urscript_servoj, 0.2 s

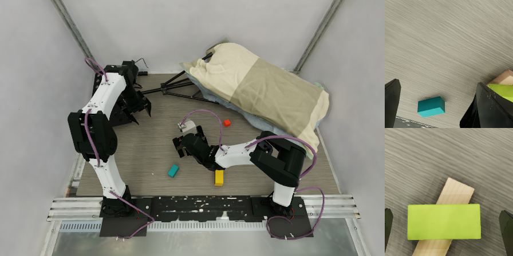R joints 61 107 50 22 27 17, 279 57 38, 75 42 -51, 49 -87 1, 87. L joints -5 113 103 -78 0 -42, 354 250 135, 3 -1 -100, 60 -80 2, 62. Camera -111 12 854, 49 2 -87, -1 -100 -3
servoj([1.0645, 1.8712, 0.8801, 0.3822, 0.4778, 0.2931]) # right
rq_move(1) # right
servoj([-0.0829, 1.9714, 1.8020, -1.3639, 0.0080, -0.7281]) # left
rq_move(74) # left

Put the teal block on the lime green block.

servoj([1.0665, 1.8283, 0.9104, 0.3082, 0.4776, 0.2944]) # right
servoj([-0.0368, 1.9784, 1.8453, -1.4365, 0.0109, -0.7241]) # left
rq_move(73) # left
